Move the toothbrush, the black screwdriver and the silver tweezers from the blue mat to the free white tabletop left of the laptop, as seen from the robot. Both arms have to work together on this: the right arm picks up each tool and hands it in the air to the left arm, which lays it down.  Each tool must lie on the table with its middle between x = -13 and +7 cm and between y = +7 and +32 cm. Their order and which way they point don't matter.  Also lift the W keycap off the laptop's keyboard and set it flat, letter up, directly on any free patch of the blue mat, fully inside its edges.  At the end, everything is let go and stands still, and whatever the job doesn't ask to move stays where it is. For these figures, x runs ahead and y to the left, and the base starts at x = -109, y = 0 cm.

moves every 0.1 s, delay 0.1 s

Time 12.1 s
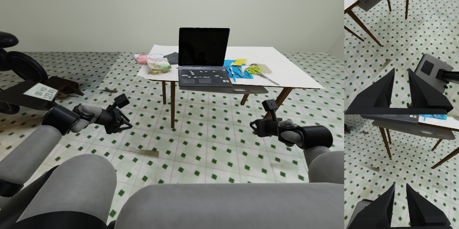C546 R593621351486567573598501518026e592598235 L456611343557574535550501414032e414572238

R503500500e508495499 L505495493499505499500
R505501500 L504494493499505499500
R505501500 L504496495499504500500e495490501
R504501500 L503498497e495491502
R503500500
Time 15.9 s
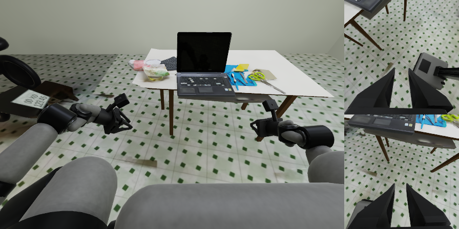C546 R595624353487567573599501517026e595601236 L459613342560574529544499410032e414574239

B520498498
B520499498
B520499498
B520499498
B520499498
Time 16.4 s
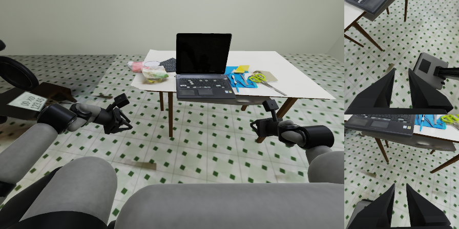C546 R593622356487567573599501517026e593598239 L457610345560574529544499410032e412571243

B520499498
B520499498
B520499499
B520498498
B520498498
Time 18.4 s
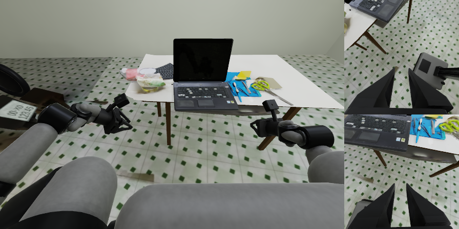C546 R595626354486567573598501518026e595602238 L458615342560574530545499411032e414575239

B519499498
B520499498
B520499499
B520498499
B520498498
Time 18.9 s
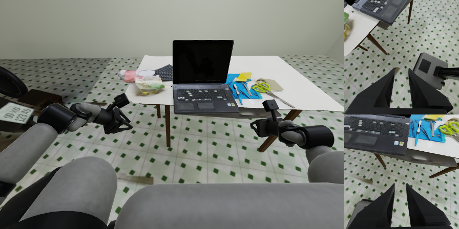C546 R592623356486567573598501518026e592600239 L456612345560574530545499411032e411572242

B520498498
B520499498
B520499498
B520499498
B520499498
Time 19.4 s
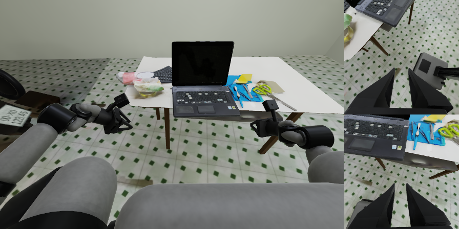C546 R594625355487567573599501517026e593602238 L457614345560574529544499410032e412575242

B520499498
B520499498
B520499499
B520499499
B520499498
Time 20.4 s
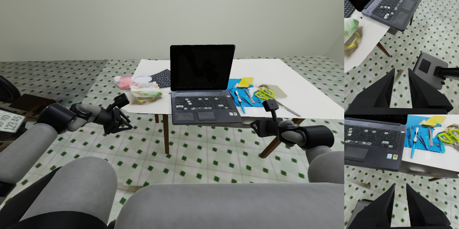C547 R593625353487567573599501517026e592601236 L456613342560574529544499410032e411574240

B520499498
B520499498
B520499499
B520499498
B520499498
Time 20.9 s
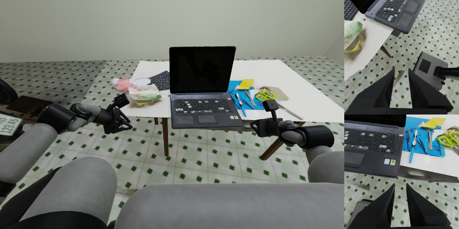C545 R592623357487567573598501517026e592599240 L456611346560574530545499411032e411572243

B520499498
B520498498
B520498498
B520498498
B520499498
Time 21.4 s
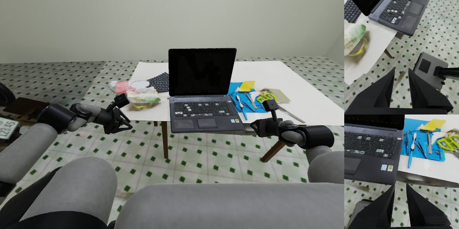C545 R592621356487567573599501517026e591597239 L456609345560574529544499410032e411570243

B519499499
B519499499
B519499498
B520499498
B520499498
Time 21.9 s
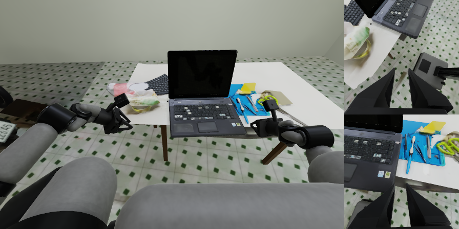C546 R590620358486567573598501518026e590597242 L453609347560574530545499411032e409569244

B520499498
B520499498
B520499498
B520499498
B520498498
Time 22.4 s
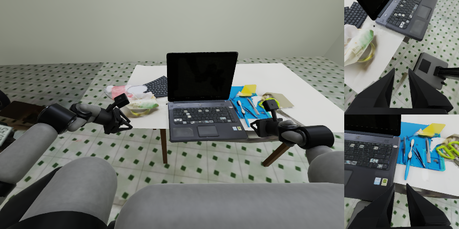C546 R597626356486567573598501518026e597602239 L461614344560574530545499411032e417575241

B520498498
B520498498
B520499499
B520499499
B520499498
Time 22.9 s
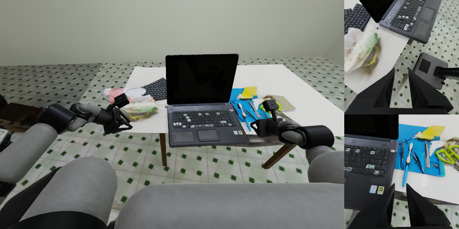C546 R593624356486567573598501518026e593600240 L457612345560574530545499411032e413573242

B520499498
B520499498
B520499498
B520499498
B520499498
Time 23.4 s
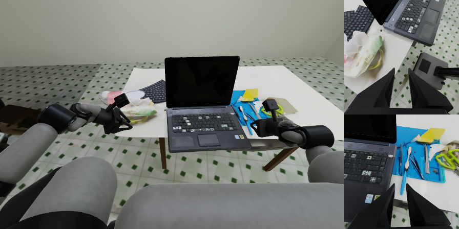C546 R593627356486567573598501518026e593603239 L457615343560574530545499411032e413576240

B515499499
B510499499
B505499500
hold
hold
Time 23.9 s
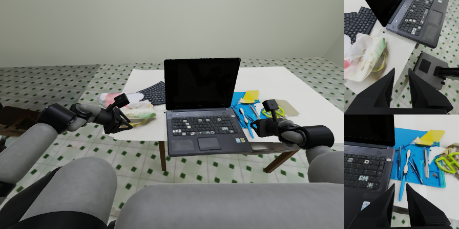C546 R592623355486567573598501518026e592600238 L456612343560574530545499411032e412572240

hold
R501503501500502500500
R501505502500505499500
R501512503499510500500
R501516506500513501500
R501510504500509501500
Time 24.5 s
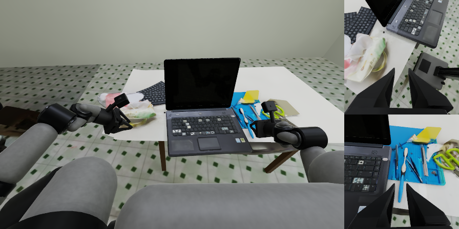C546 R593626355494567574600499509026e589602239 L456612343560574530545499411032e412572240

R500508503500506501500
R501508504501505500500e495502503
R500510504500505500500e496502502
R499508502
R498506502
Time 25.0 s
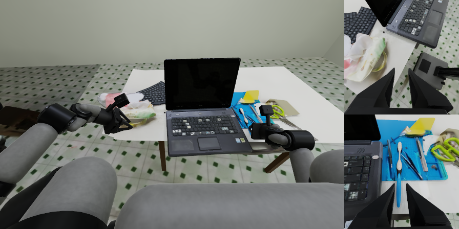C546 R595632356503568573600499498026e585604240 L456612343560574530545499411032e412572240

R497506502
R498507501
R498507500
R499507500
R497506500
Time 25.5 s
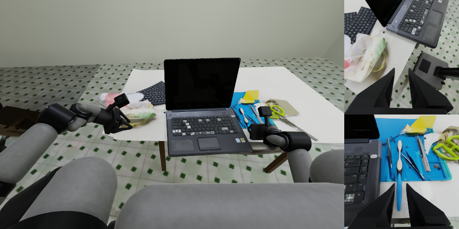C546 R595634357502567574600499497026e585604240 L456612343560574530545499411032e412572240

R498504499
R498502499
R498502499
R498502499
R498502499
R498502499
R498502499
R498501500
hold
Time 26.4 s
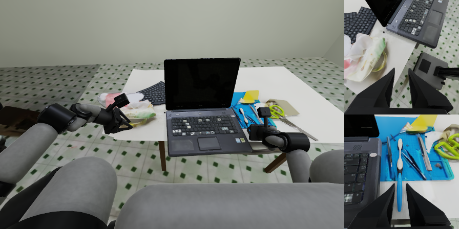C546 R594635357502568574600500497026e584604240 L456612343560574530545499411032e412572240

hold
hold
R499500500500500500482
R499500500500500500482
R499500500500500500492
hold
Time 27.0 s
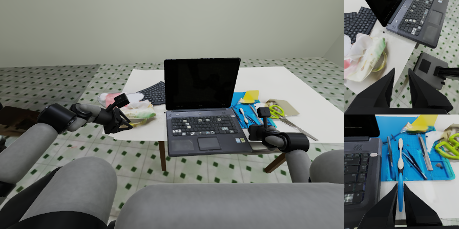C546 R594635357502568574600500498013e584604240 L456612343560574530545499411032e412572240

R499499500
hold
R499490496 Le496493501
R500482493 Le496491501
R501472487501499500490
R499471482
R488479484500492500490 L505500501500501500500
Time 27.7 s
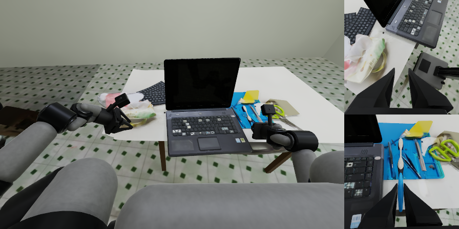C546 R595628354503567574600499497013e585604238 L457611343560574529544499410032e410570241

R477487489499485501490e522487488 L511499501501502500500
R477492495499484500490e527483492 L525498501501506500500
R480493499500485499490 L535494503502509500500e492478522
R480495501500487500490 L536492503503510501500e492474524
R480496500500487500490 L532490505504509502500
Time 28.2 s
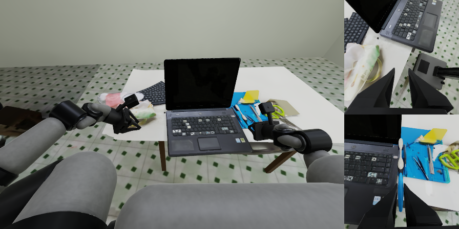C546 R586623350487567573598500518013e593599234 L466612343563574525538500407032e409566246

R479496501500486500490 L535492504503509501500
R477495501500485500490 L537490505504510501500
R484496500500490500490e519484503 L526488508505507500500
R484495501500490499490e519483504 L527489507504507500500
R484496502500488498490 L532493505502508501500e509504521
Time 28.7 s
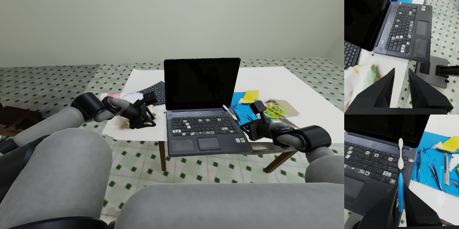C546 R576622350472567568593501537013e600593235 L482609345564574520524505403032e410562257

R483496502500487499490 L537494503501509500500e511505524
R483494503501487499490 L532490511502510501500
R481495503501486499490 L534492511501511500500
R480495503500486499490e519477514 L539494509499512499500
R483494503500486499490e519476515 L538494511499513500500
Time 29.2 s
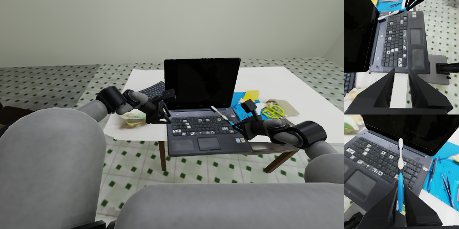C546 R567621350458567561583501556013e607587239 L499608348567574508506506400032e417566269

R483493503500486499490 L538493513499514500500e526502536
R483494502500487499490 L538492512499514500500
R482494502501487499490 L538493511498514500500
R482493503501486499490 L540494511498515500500
R482494503501486499490e511477520 L538496509498514499500
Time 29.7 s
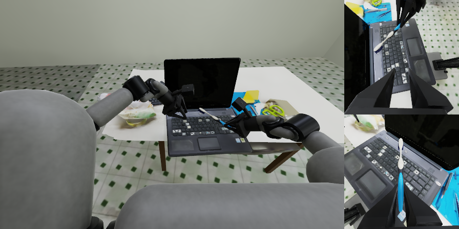C546 R557619350445567549567501574013e613578246 L516607353566575490484501401032e429568284

R482493504501485499490e509477522 L534499506499511499500
R483492504501485499490 L528504503499509500500
R487491505501488499490 L522506500499507501500
R488492504501490499490 L514504498500504500500
R489493504501491499490 L508503498
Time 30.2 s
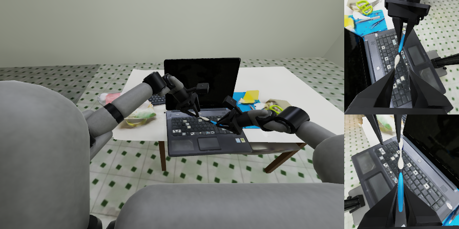C546 R548618350435567535548501587013e615572254 L529608356564574479470499405032e441569293

R489493504501492500490 L505505498
R492493504501494500490e501491511 L504505497
R492494503501495500490e501491510 L505504497e502496503
R495495503501496500490 L504504498e501495503
R497495503501496499490 L502503498
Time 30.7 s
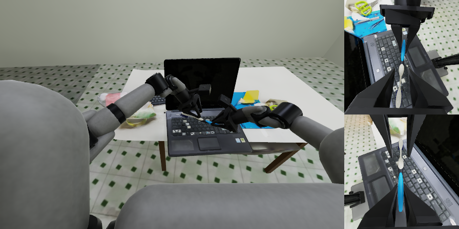C546 R542617351431567528538501592013e615570259 L530610356564574478469499405032e442569294

R495497502500495499490 L501499500
R493495502500495500490 L502499499
R497495503 L502500499
R500496503 L502500499
R500497501 L502500499
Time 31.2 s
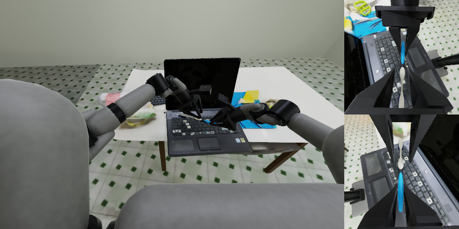C546 R541617351430567524533501594013e614569261 L531610356564574478469499405032e442569294

R500498501
R500497501
R500497501
R500497501
R500497501
R500497501
R500498501
hold
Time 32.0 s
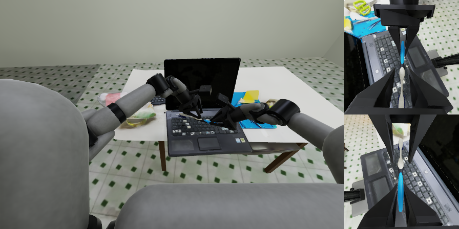C546 R541616351430567524533501594013e614569261 L531611355564574478469499405032e442568294

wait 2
L500503500
L500506500
L501512499
L501515499
L501515499
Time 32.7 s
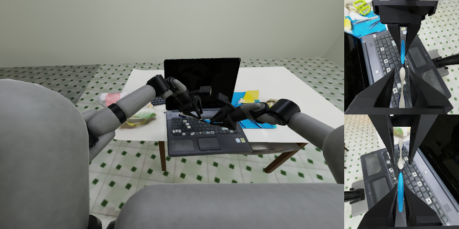C546 R541616351430567524533500595013e614569261 L531612356564574478468500405032e442569294

L500512499
Re502494501 L500506500500500501477
Re502494501 L500503500500500501477
L500502500500500501488
L499501501500500501495
